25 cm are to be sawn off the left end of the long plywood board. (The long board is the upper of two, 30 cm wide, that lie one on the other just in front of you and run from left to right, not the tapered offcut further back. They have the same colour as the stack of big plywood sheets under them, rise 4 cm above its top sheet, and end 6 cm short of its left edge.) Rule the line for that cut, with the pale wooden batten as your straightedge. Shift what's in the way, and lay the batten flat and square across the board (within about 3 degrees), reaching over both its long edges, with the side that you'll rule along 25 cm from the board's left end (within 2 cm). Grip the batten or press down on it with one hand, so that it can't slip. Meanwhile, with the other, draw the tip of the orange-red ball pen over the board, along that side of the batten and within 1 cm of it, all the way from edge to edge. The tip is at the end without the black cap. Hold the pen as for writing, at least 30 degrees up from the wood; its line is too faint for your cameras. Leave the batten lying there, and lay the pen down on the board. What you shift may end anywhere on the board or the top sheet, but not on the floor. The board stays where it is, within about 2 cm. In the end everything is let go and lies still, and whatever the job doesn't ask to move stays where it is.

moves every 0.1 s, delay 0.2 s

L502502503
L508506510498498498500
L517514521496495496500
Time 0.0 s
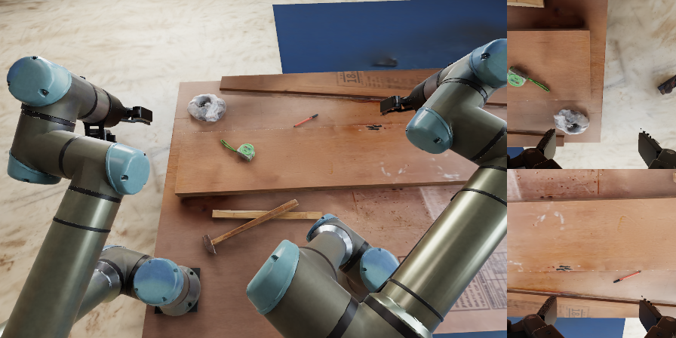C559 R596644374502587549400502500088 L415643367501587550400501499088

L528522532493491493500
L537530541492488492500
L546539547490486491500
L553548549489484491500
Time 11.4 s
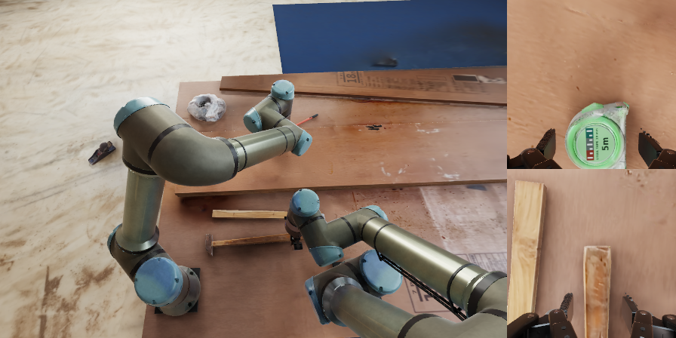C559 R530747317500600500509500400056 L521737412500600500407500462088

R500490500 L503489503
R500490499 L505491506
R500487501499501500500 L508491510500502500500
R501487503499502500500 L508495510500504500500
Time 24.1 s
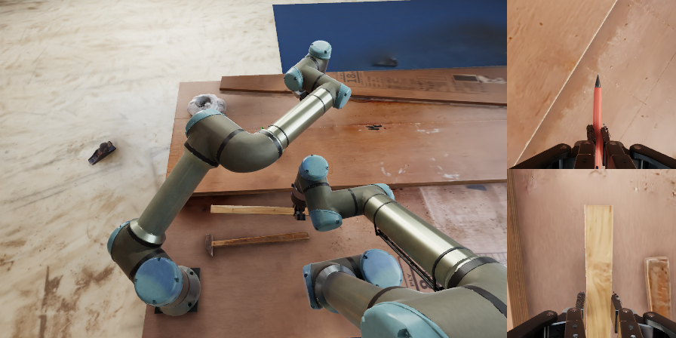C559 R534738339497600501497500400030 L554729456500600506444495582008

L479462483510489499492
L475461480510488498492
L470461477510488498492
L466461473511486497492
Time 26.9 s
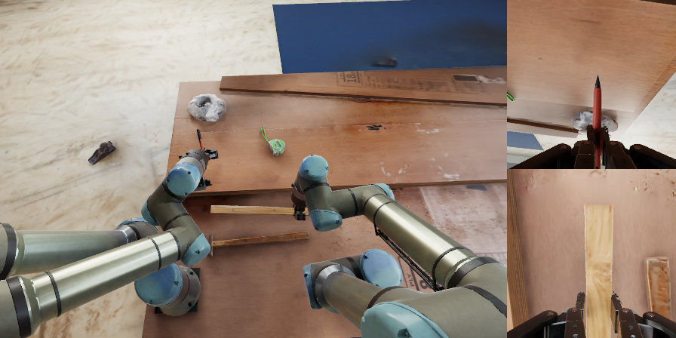C559 R534738339497600501497500400030 L450702383497567574401508489008

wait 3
R499498502500499501490
R496494510500495501490
R493489522500490500490
R489484534500485499490
R485480544500481499490
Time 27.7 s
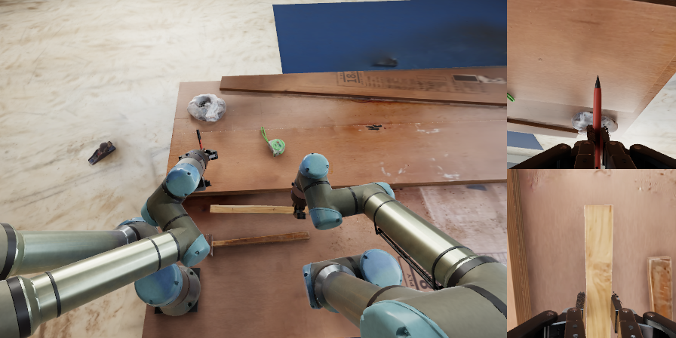C559 R534737341496600500501501400030 L450702383497567574401508489008

R481478553500477500490
R477478562500473500490
R473479568499471500490
R468481573499468499490
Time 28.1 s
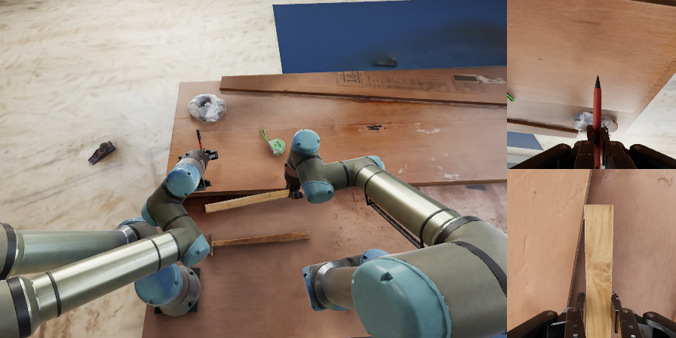C559 R528730358497600500525501403030 L450702383497567574401508489008

R464485575500467499490
R461490576500465499490
R459494575500465500490
R458499573499465500490
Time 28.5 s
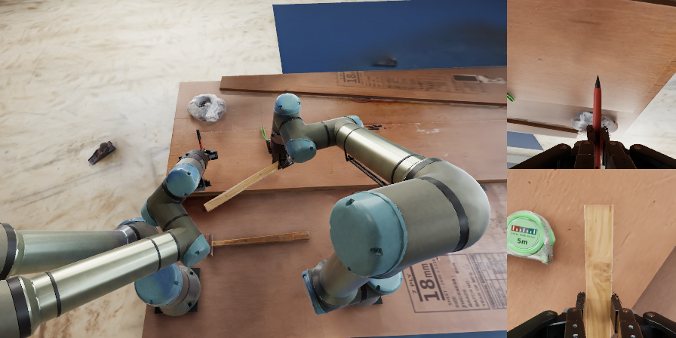C559 R517723384498600499561500421030 L450702383497567574401508489008

R457505568500466500490
R456510563500467500490
R457513556500468500490
R460515550499470500490
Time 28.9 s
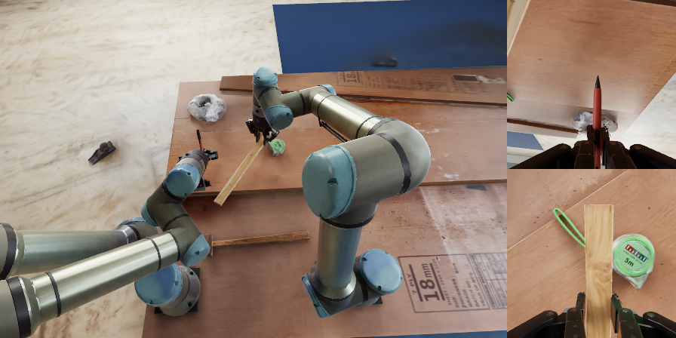C559 R502723410499600498589500453030 L450702383497567574401508489008

R464516542499474500490
R469517535499478500490
R475515527500482500490
R481512519500486500490
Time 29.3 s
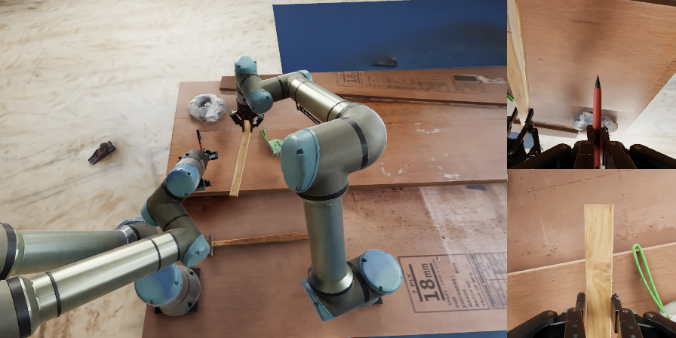C559 R488728428499600497599500488030 L450702383497567574401508489008

R488508510500491500490
R495504504499496499490
R499502500
hold
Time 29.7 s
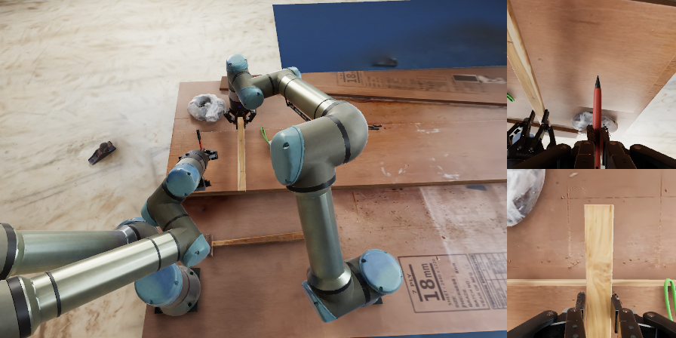C559 R482731435500600497600500503030 L450702383497567574401508489008

hold
hold
R499507499 L503501496501498499492
R499513500 L505502492502496498492
R500512500 L506502492503496498492
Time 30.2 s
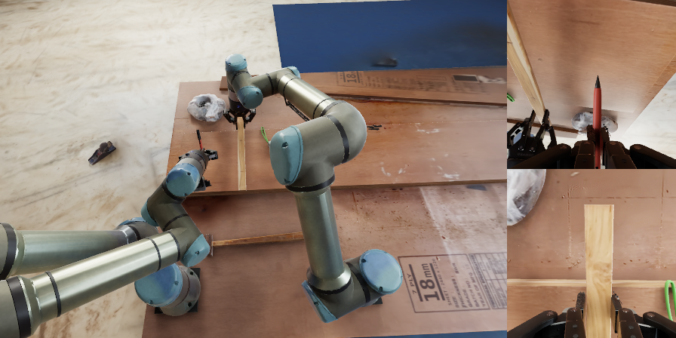C559 R481732435500600496600500504030 L450702383497567574401508488008

R500511500502500500490 L506502492503496498492
R501511500503500501490 L507504491504495498492
R500511500504500501490 L508504490503495498492
R500503500502500500521 L508505490504495498492
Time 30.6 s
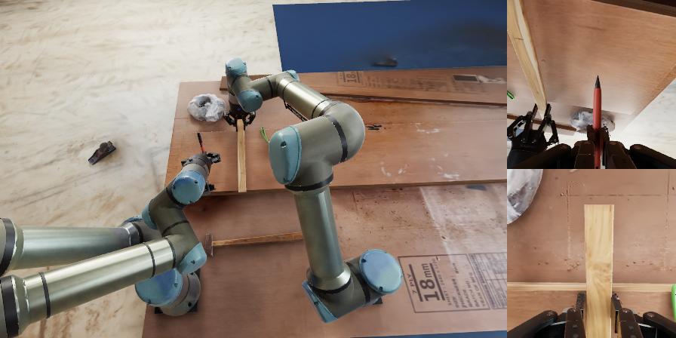C559 R481735435500600497600500504030 L451703381495565576402510484008

R500499500501500500521 L508505489504494497492
R500498500500500500521 L508504490504494497492
R500499506500500500513 L506504491503495497492
R500499512 L506505493503496498492
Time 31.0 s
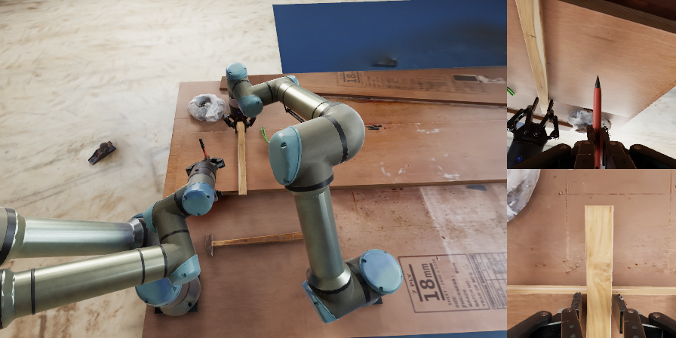C559 R481738435500600500600500504044 L455705376491561579404515477008

R499500517 L507505492504495498492
R500501517 L507506493504495498492
R500501517 L506505492503495497492
R500501517 L507505493503495497492
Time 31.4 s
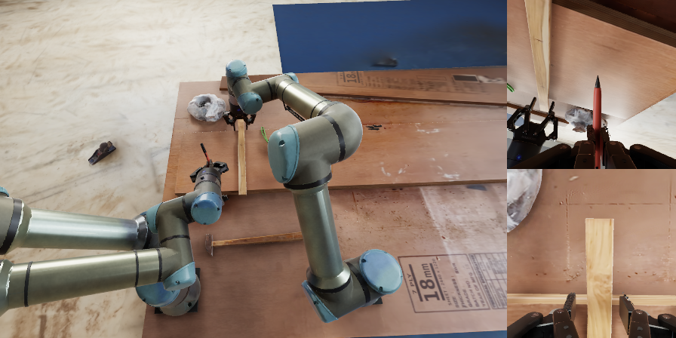C559 R481738438500600500600500504051 L457707374488558580405517473008

R500501517 L506505492503495498492
R500501517 L507506493504495498492
R500501517 L507507493504495497492
R500501517 L507507494504494497492
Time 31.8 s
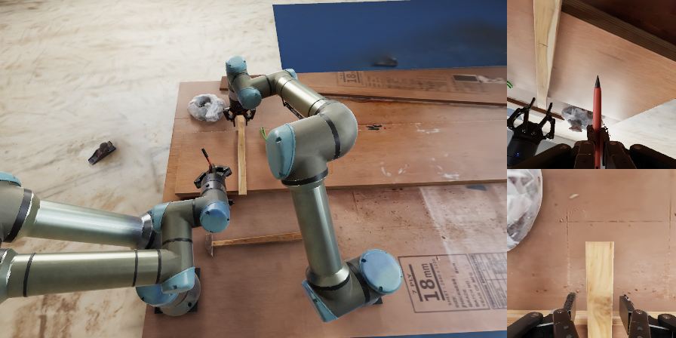C559 R481738445500600500600500504051 L459710370483555582408521467008

R500501517 L507507494504494497492
R500501517 L507507494504494498492
R500501517 L507507494504495498492
R500501511 L505504496502496498492
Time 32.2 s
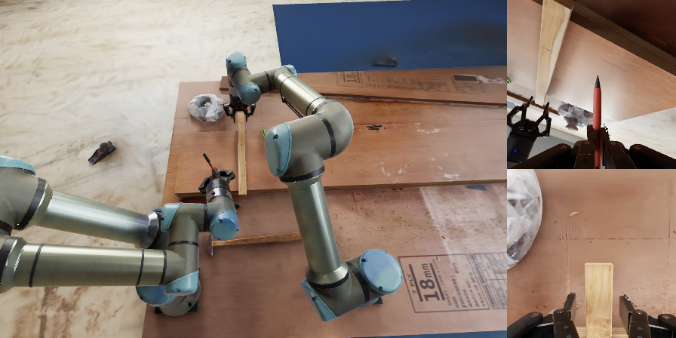C559 R480738451500600500600500504051 L461713368479552583411526462008

R500501510 L504504497502497498492
R500501510 L504505497502496498492
R500501510 L504505497502497499492
R501501507 L505505497502497498492
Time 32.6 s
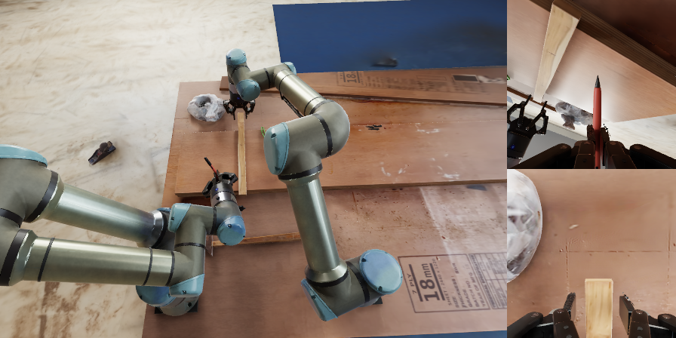C559 R480739455500600500600500504051 L462714367476550584414529458008

R501501505 L505506497503496498492
R501500504 L504505498502497498492
R500500502 L504504498502497499492
R500500501 L504504498502497499492
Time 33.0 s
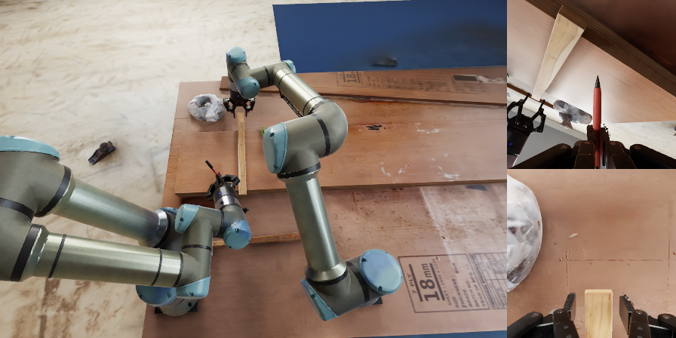C559 R480739458500600500600500504051 L464717366474547584416532456008

L503505498502496499492
R501500501501500500460 L503505498501497499492
R501500501501500500460 L503505498
R501500501501500500460 L504506498501499499492
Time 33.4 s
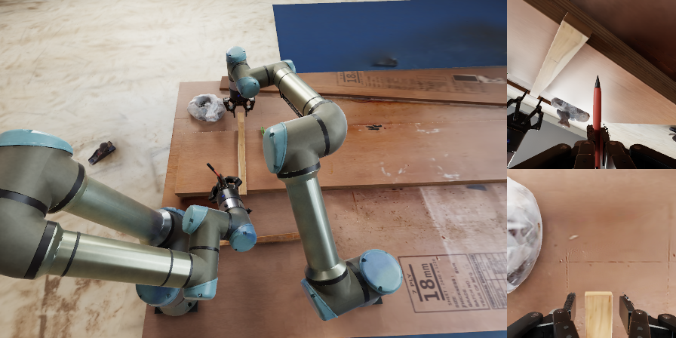C559 R480739459500600500600500504049 L465718365470545584419534453008

R500497501500500500469 L504505499501499499492
R500498501500500500471 L503504499
R500498501501500500471 L503503500501498499492
R500500500501500500471 L503503499
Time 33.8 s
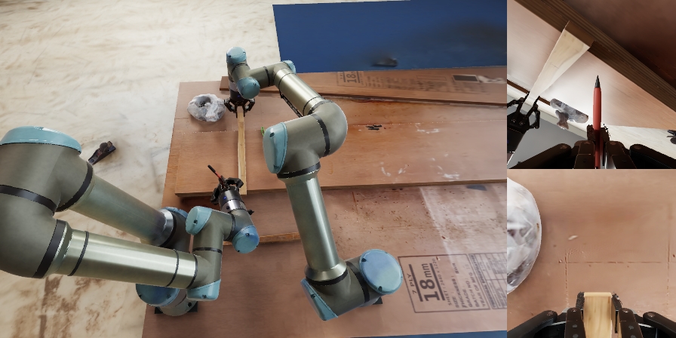C559 R480739459500600500600500504030 L466720364470545584420535452008

L503503499
L502502499
L502502500
L502502500
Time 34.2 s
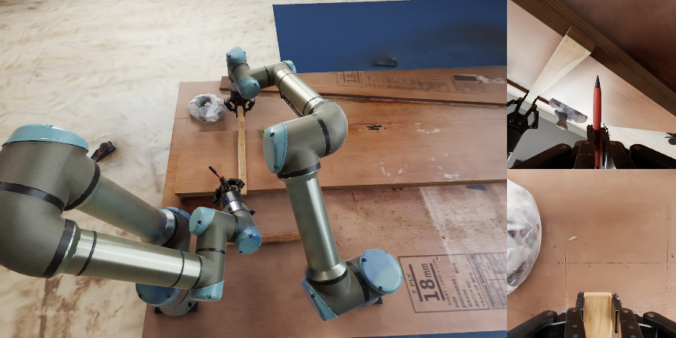C559 R480739459500600501600500504030 L467721364469544584421536451008

L502503500
L501502500
L501503500
R500499500 L501502500
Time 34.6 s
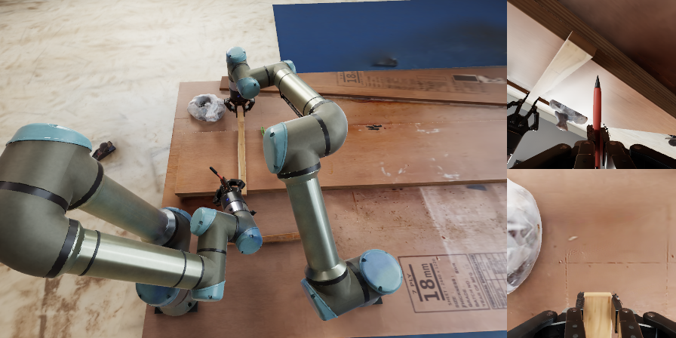C559 R480739459500600501600500504030 L468722364469544584421536451008

L501503500
L501502500
R500500500501500500490 L502503500
L502502500
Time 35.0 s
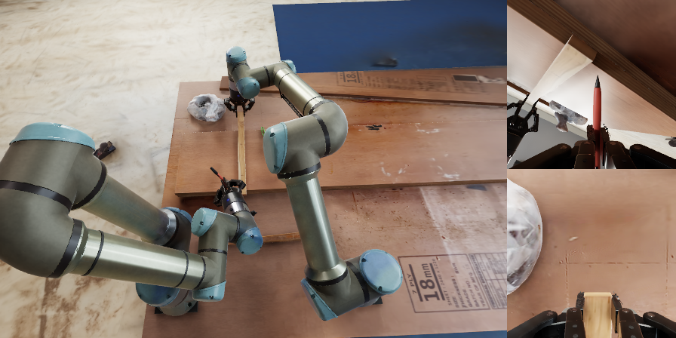C559 R480738459500600501600500504030 L468723364469544584421536451008

L502503500
hold
hold
R500500501501500500490
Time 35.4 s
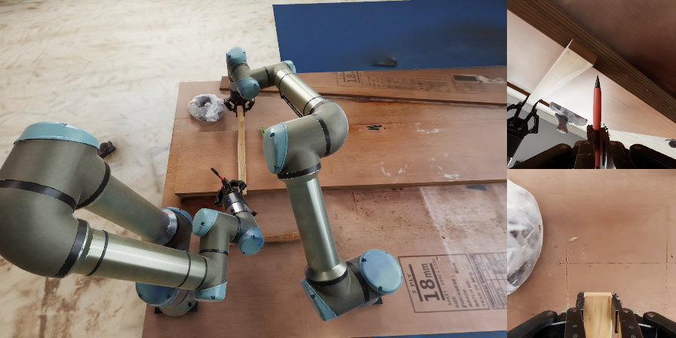C559 R480738459500600502600500504030 L469724364469544584421536451008

hold
hold
hold
hold
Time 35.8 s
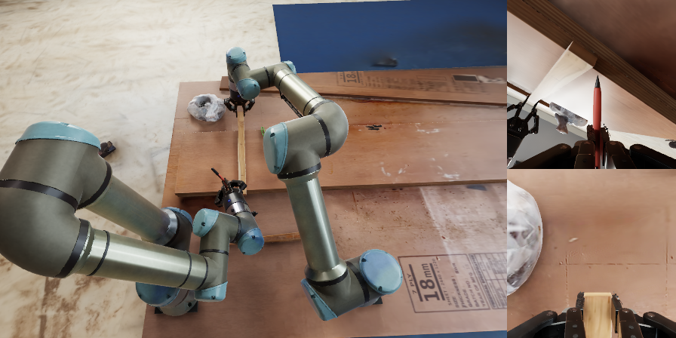C559 R480738459500600503600500504030 L469724364469544584421536451008

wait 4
R500500500501500501490 L502505501
R500500500502500501490 L503511502
L503513503
L501507502
R500499500501500500490 L501502502
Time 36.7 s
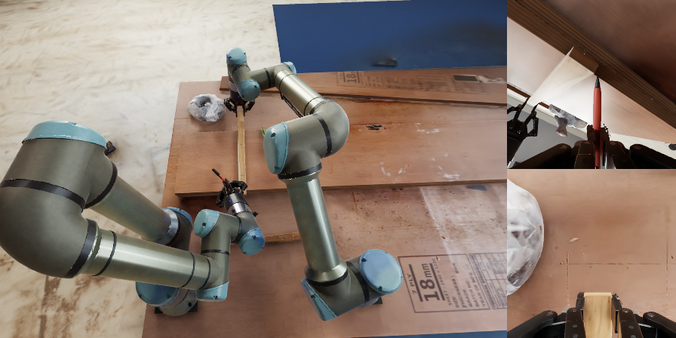C559 R480738459500600504600500504030 L469726365469544584421537451008

R500500500
R500501500502500500490 L500500502
L500500507
L500500513
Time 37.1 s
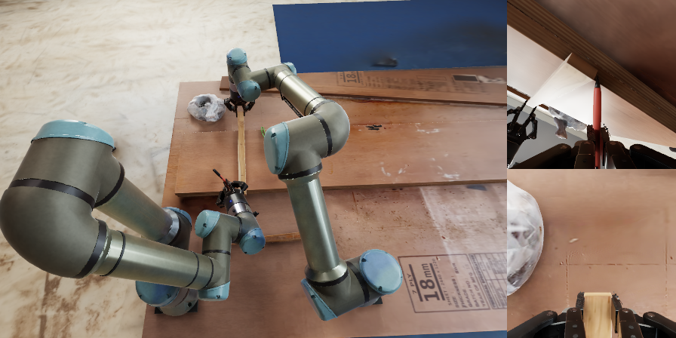C559 R480738459500600505600500504030 L470728365469544584421537451008

L499500517
L499500517
L499500517
L499500516
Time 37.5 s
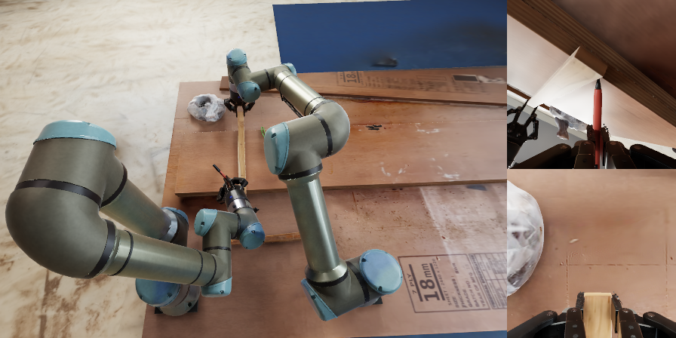C559 R480738459500600506600500504030 L470728369469544584421537451008

L499500516
L499500516
L500500512
L500500512
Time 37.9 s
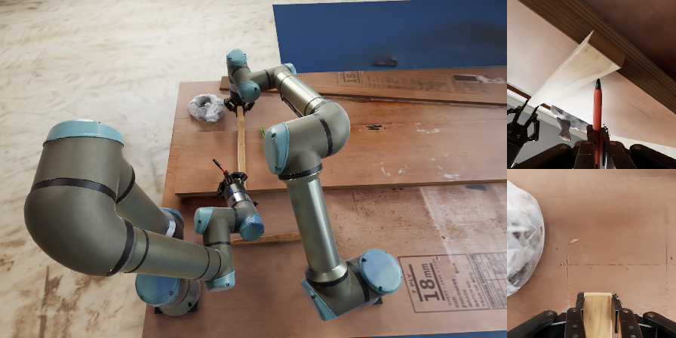C559 R480738459500600506600500504030 L469728375469544584421537451008

L500500513
L499500517
L500500517
L500500517
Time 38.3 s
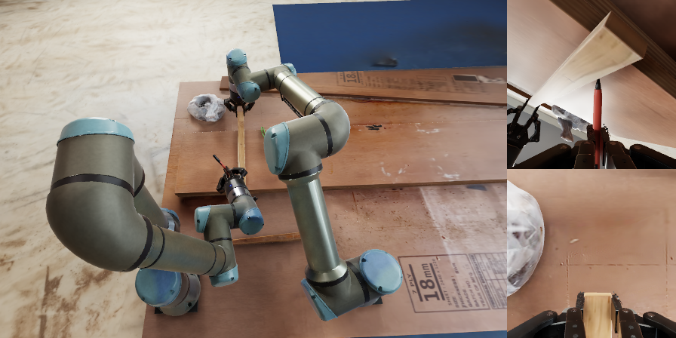C559 R480738459500600506600500504030 L469728380469544584421537451008

L500500516
L499500516
L500500517
L500501512
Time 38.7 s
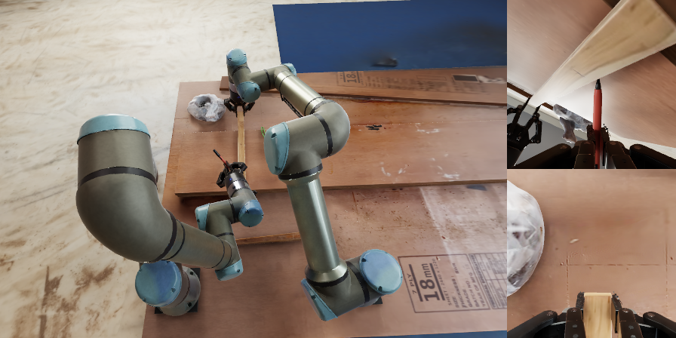C559 R480738459500600506600500504030 L469728385469544584421537451008

L500501511
L500500512
L499500517
L499500517
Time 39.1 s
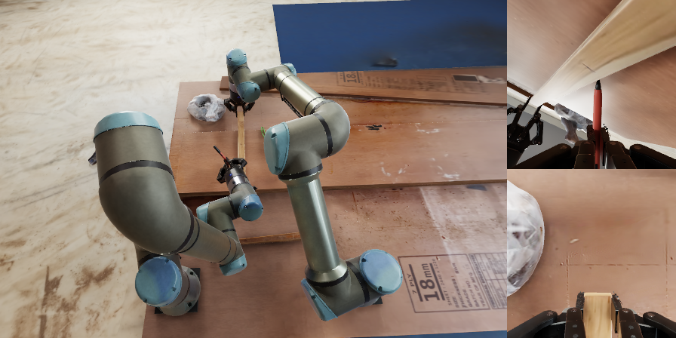C559 R480738459500600506600500504030 L468728391469544584421537451008

L499501517
L500501517
L500501517
L500501516
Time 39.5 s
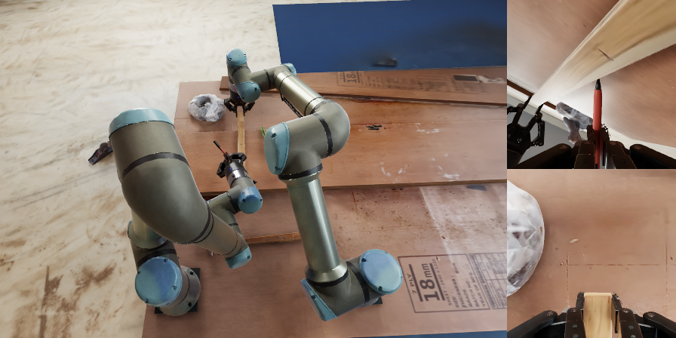C559 R480738459500600506600500504030 L468728397469544584421537451008

L500501511
L500501511
L500501513
L499501517
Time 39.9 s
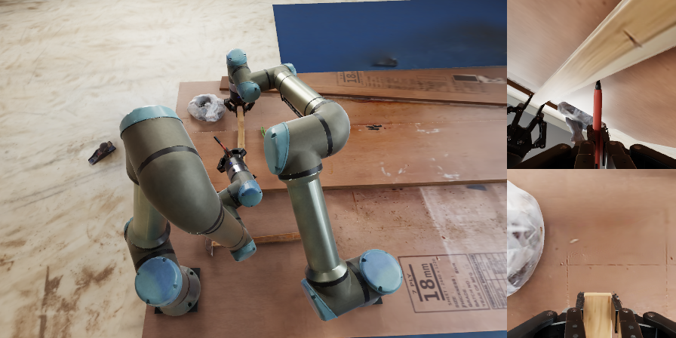C559 R480738459500600506600500504030 L468728402469544584421537451008

L499501517
L499501516
L500501516
L500501517
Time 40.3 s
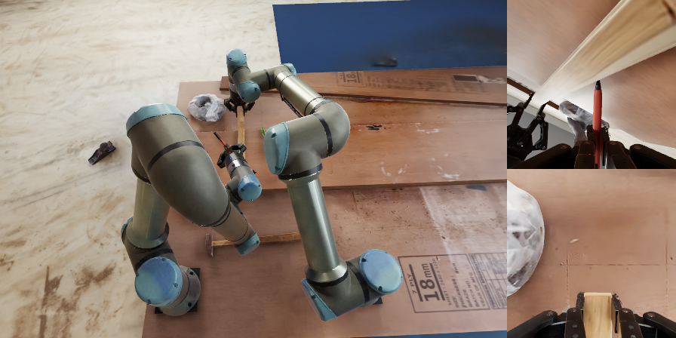C559 R480738459500600506600500504030 L468728407469544584421537451008

L500501517
L500501511
L500501511
L500501513
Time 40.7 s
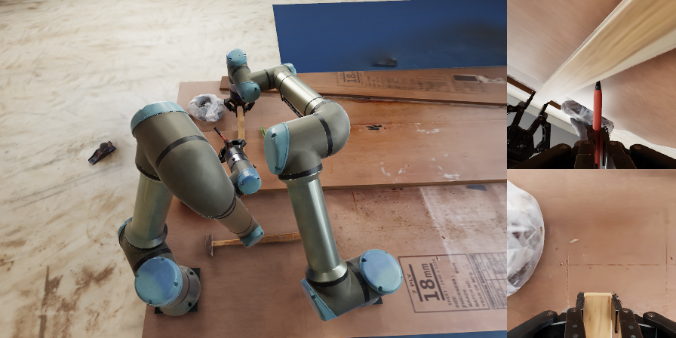C559 R480738459500600506600500504030 L468728412469544584421537451008

L499501517
L499501516
L499501516
L500501517
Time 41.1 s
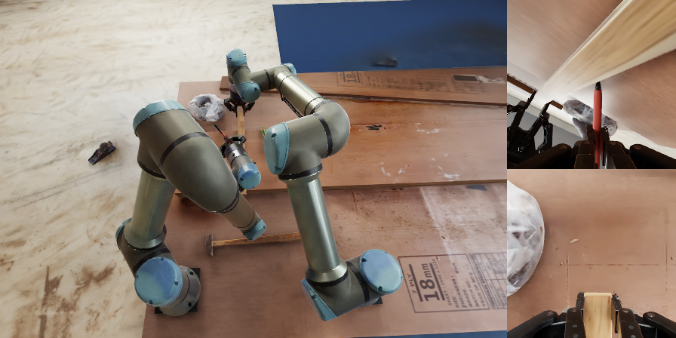C559 R480738459500600506600500504030 L467728418469544584421537451008

L500501517
L500501517
L500501511
L499501511
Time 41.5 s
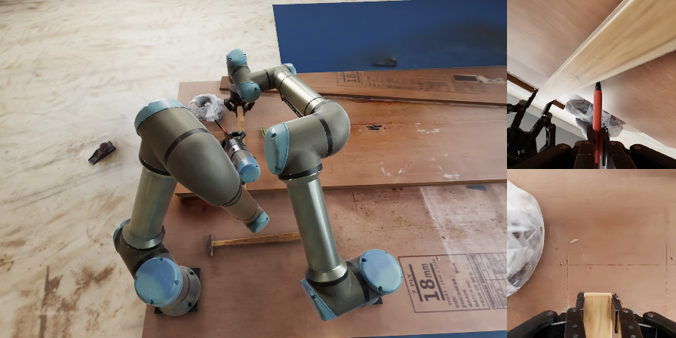C559 R480738459500600506600500504030 L467728424469544584421537451008

L499501513
L499501517
L500501517
L500501517
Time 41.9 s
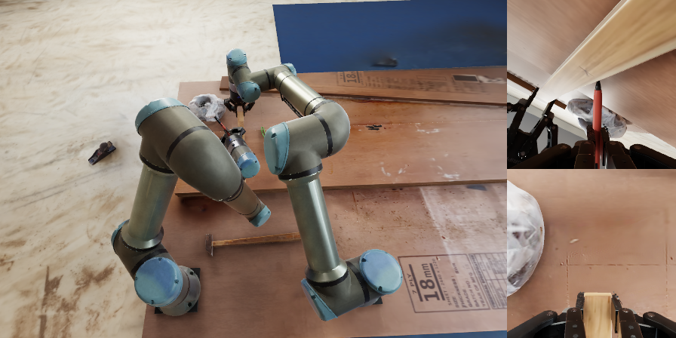C559 R480738459500600506600500504030 L467728428469544584421537451008

L500501517
L499502517
L499502516
L499501511
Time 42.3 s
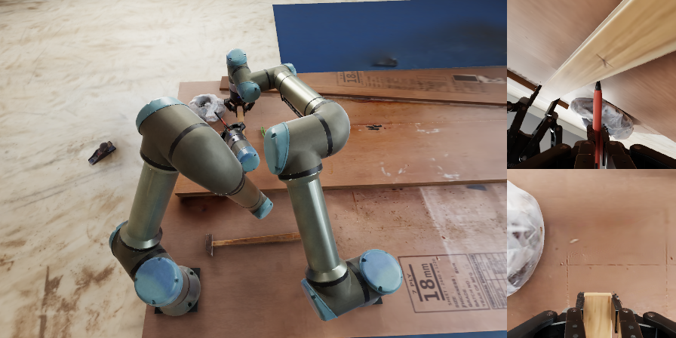C559 R480738459500600506600500504030 L467728434469544584421537451008

L500501510
L500501511
L500501514
L500501512
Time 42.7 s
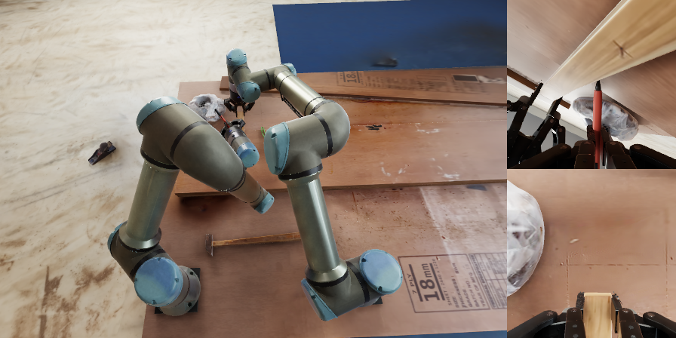C559 R480738459500600506600500504030 L466729439469544584421537451008

L500501510
L500502509
L500502509
L500502508
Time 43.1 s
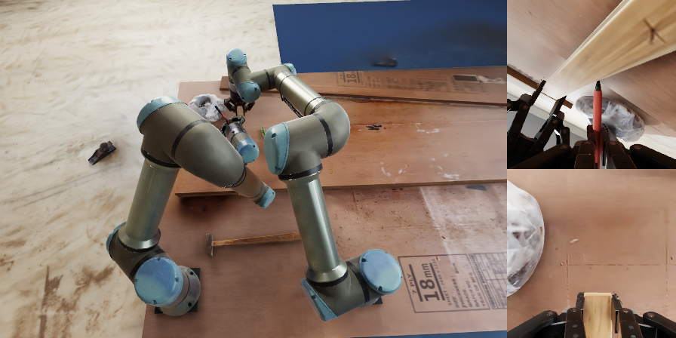C559 R480738459500600506600500504030 L466729443469544584421537451008

L500501507
L500501505
L500501504
L500502504
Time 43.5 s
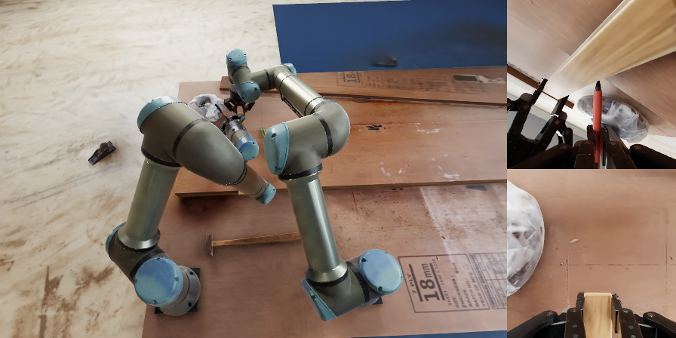C559 R480738459500600506600500504030 L466729446469544584421537451008

L500502504
L500502505
L500501503
L500501503
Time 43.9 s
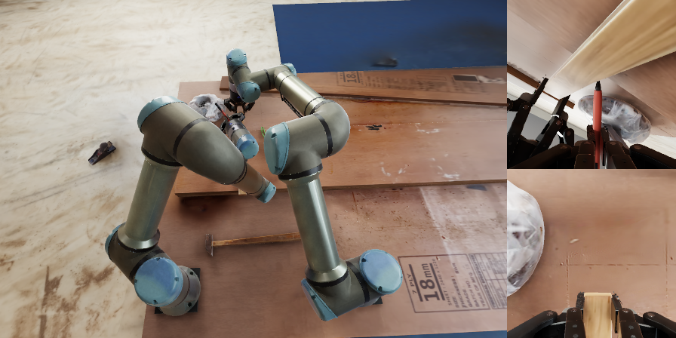C559 R480738459500600506600500504030 L466729447469544584421537451008

L500501502
L500501503
L500500502
L500499501
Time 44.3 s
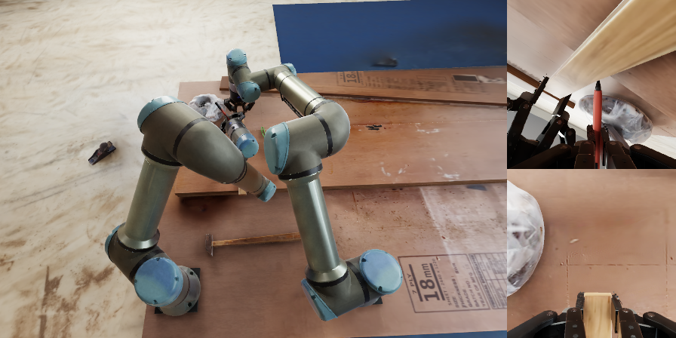C559 R480738459500600506600500504030 L466729448469544584421537451008

L500499500
L501497499
L500497499
L500496499
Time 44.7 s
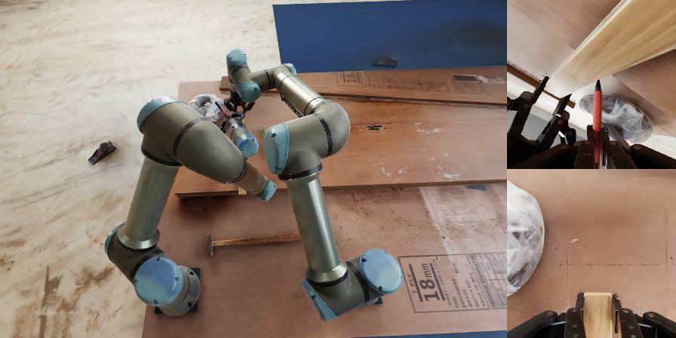C559 R480738459500600506600500504030 L466729448469544584421536451008

L500497500
L501497499
L501497499
L501497499
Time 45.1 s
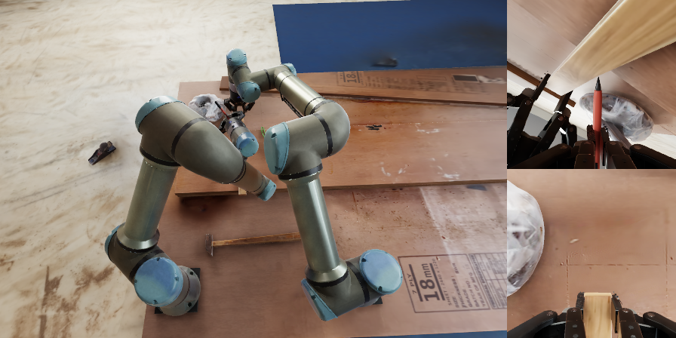C559 R480738459500600506600500504030 L466728448469544584421537451008

L500497500
hold
hold
hold
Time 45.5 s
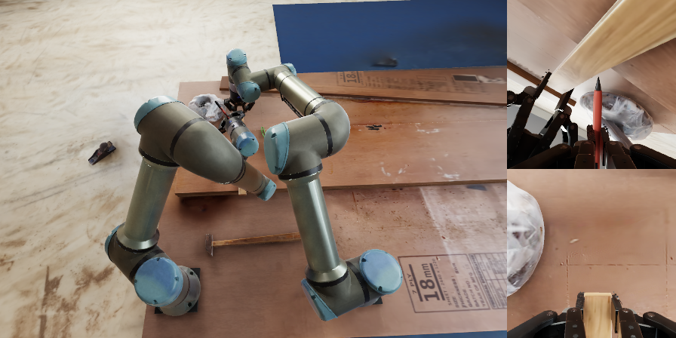C559 R480738459500600506600500504030 L466727448469544584421537451008

hold
L500499494498499499492
L500497488495498498492
L501496486494498497492
L501497485491497496492
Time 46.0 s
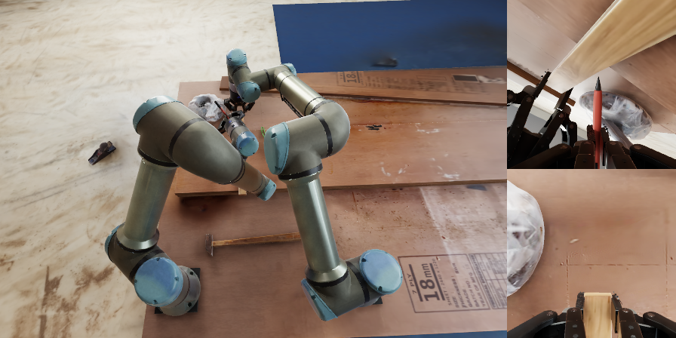C559 R480738459500600506600500504030 L466726447468546583421536450008

L500499485488497495492
L499499485488496495492
L497501485489496496492
L497502484489496496492
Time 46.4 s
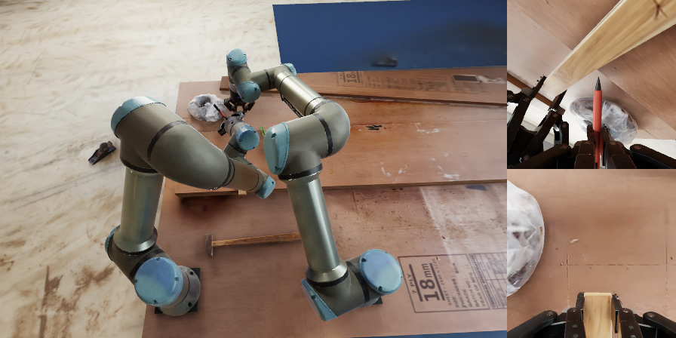C559 R480738459500600506600500504030 L466726441468557576425533443008

L497501485489497496492
L496502486490497496492
L496503486490497496492
L495504485489496495492
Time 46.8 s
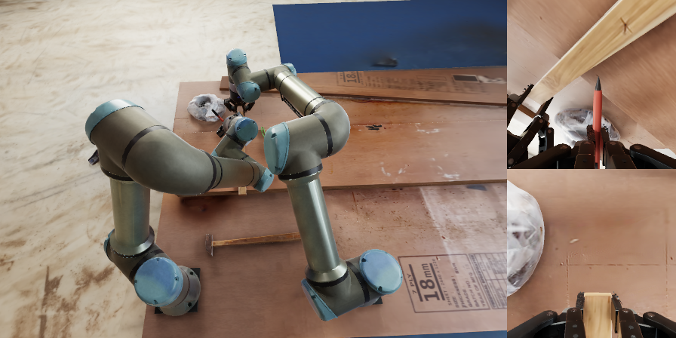C559 R480738459500600506600500504030 L465726436468567566429529436008

L496502488491497496492
L495503488491497496492
L495504487491497496492
L494505486489496495492
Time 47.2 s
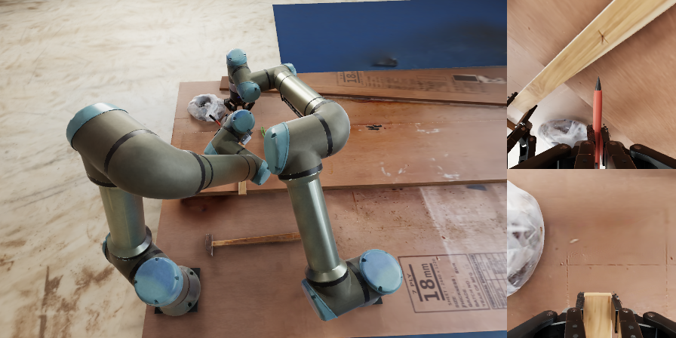C559 R480738459500600506600500504030 L463728431469577556433524430008

L495505489491496496492
L494506490490497497492
L494507489490497496492
L493508488488496496492
